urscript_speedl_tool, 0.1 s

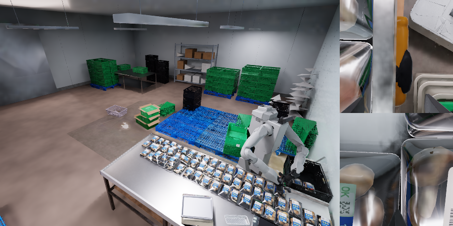R 1266 1664 1208, 34 92 -18, -53 3 -85, 0. L 1384 1663 1374, -34 93 18, 53 3 85, 53. Base. Camera 1727, 0 45 89, 100 0 0

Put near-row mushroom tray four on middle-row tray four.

speedl(in_tool([0.004, 0.003, 0.020, 0.08, 0.07, -0.06]), a=5) # right
rq_move(255) # right
speedl(in_tool([-0.005, -0.006, 0.007, 0.03, 0.01, 0.06]), a=5) # left
rq_move(101) # left
set_base([0.000, 0.000, 0.00])
